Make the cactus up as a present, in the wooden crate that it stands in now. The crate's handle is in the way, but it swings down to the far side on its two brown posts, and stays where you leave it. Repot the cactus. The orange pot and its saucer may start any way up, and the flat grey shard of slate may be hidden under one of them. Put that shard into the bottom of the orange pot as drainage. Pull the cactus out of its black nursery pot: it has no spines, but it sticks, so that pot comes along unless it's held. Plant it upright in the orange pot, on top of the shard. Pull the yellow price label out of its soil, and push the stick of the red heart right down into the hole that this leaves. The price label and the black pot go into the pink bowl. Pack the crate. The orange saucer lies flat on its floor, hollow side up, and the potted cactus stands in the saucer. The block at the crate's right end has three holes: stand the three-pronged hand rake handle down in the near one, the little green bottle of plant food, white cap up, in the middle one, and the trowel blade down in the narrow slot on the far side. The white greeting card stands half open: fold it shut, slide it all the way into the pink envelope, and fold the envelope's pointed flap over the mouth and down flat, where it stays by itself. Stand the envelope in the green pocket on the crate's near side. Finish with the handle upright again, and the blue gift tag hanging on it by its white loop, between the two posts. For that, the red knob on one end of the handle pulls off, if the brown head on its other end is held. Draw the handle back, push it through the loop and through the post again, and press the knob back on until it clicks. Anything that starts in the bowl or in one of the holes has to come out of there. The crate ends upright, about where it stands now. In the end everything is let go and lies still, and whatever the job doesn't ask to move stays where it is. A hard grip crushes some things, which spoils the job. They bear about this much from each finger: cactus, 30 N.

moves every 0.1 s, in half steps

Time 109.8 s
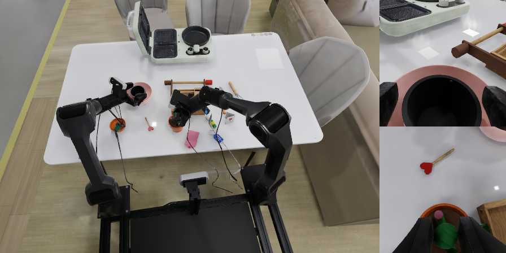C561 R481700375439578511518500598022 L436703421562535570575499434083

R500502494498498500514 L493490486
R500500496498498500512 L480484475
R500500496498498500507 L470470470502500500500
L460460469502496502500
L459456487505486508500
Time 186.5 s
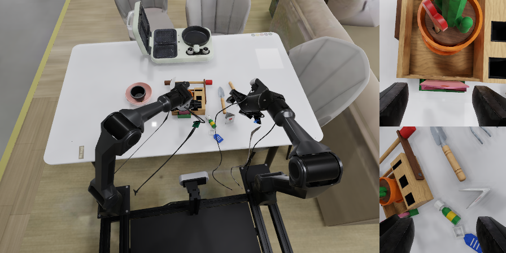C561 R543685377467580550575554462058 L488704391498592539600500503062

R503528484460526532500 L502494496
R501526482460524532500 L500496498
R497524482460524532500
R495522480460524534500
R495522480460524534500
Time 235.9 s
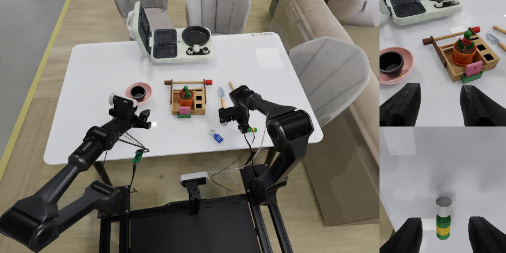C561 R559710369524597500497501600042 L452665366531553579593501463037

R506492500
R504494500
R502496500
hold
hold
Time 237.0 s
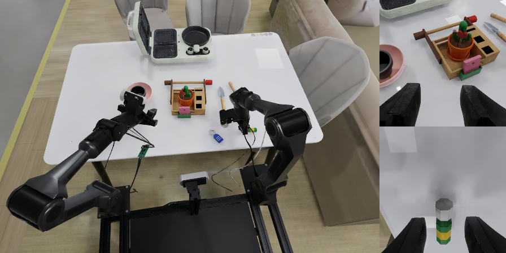C561 R561714369526597499497502600034 L459673372533559574590504457037

R512538499 L552534559492514505500
R510530499 L541526545494512506500
R508526501 L541524543494512504500
R508524499 L547526547492512505500
R510526499500504500500 L553532553490514505500
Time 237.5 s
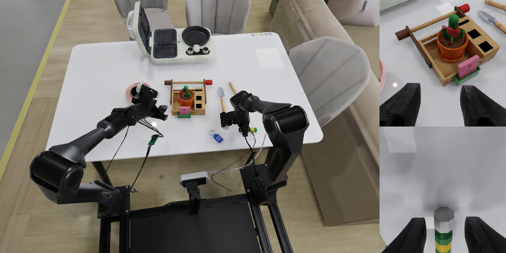C561 R562719369526597499497502600034 L468682383536566566585506448037

R508522497 L542522541492510503500
R506516498 L544522537492512503500
R504510498 L550524539490514503500
R504508496 L555530544488518505500
R504508496 L544522529490514503500
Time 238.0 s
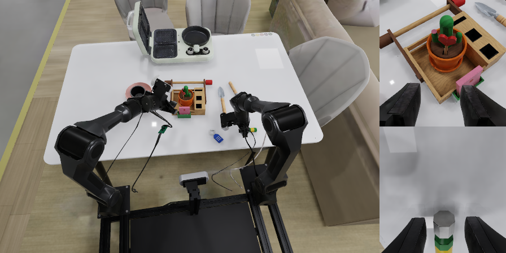C561 R562720369526597499498502600034 L477691394537572559580507441037

R504508496 L544520527488514503500
R504506498 L550520531488516503500
R502504498 L544512527490514501500
L528498508492512501500
L512484493496508498500
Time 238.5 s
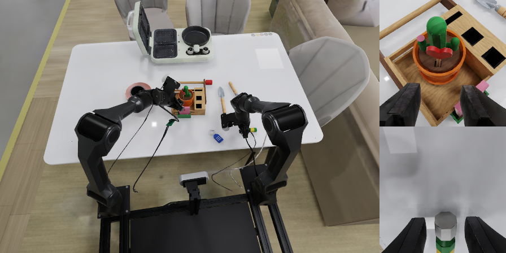C561 R563721369526597499499502600034 L484699401538576552576506435037

R500500500500500500476 L507474488498506498500
R500500500500500500476 L507472488
R500500500500500500488 L505472488
R500500500500500500491 L505472486
R500500500500500500491 L505474490
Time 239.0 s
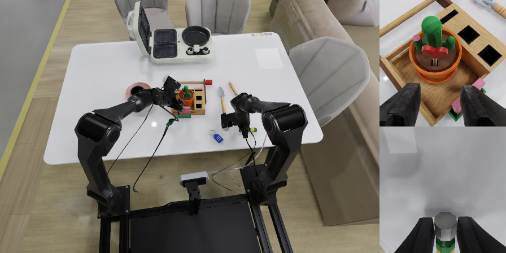C561 R563721369526597499499502600019 L485698400539577550575505434037

R500500500500500500491 L502478494
R500484502 L502484498
R500466502 L500494498
R493458514510502505490
R484454527519504509490
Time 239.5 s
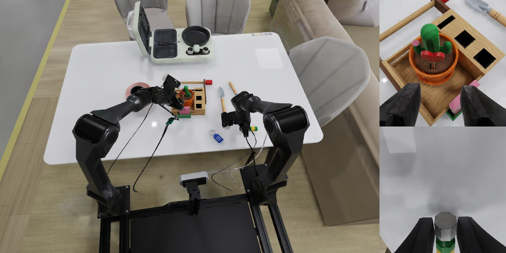C561 R563719369526597499499501600019 L486696399540576550574505433037

R469466546531506514490
R458476561541510521490
R445480571547510525490
R441478572548508527490
R438472568546506531490
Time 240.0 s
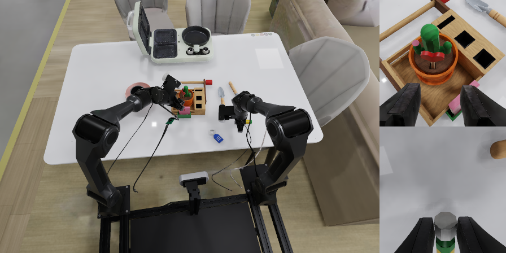C561 R556716380515597522509477597019 L486696399540576550575504433037

R434466568546506533490
R428458566546506537490
R422452565548506539490
R420444561547504543490
R416438559545502545490
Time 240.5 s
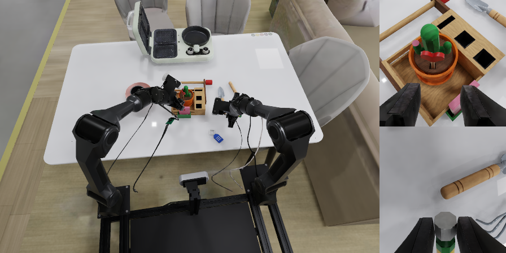C561 R547713388499591542520459589019 L486696399540576550575504433037

R412430555545500547490
R411422552543500551490
R409414546543498555490
R407406540543496555490
R406400534541496557490
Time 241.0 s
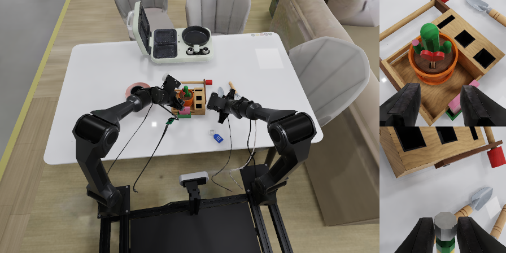C561 R532706395477576560535449578019 L486696399540576550575504433037

R408392530540494559490
R408394528536494562490
R408396524536490562490
R412410527534490560490
R420424531532490558490
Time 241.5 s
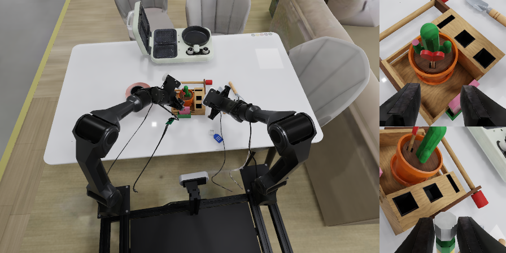C561 R521698398458559569547450572019 L486696399540576550575504433037

R438436528527494548490
R446438529525496544490
R450436529525498542490
R452434529527498542490
R456430527528498540490
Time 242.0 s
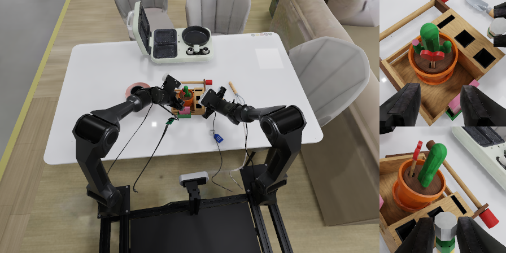C561 R513700401447547571555455571019 L486696399540576550575504433037

R458428525526498536490
R460428526526498536490
R460428526528498536490
R458428525528496536490
R463428522526498532490
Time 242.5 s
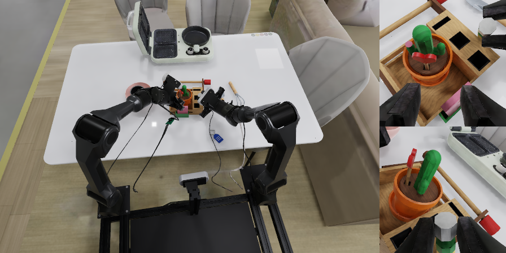C561 R510700404443538573560458569019 L486696399540576550575504433037

R467428518522498527490
R469428514520498525490
R471428512521498523490
R471428512521496523490
R471428512521496523490
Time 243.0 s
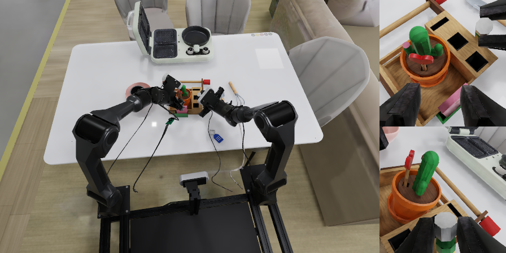C561 R509699405442535573561460568019 L486696399540576550575504433037

R473430510521498521490
R479438509519498517490
R488452507515498513490
R502470506510500507490
R508484504
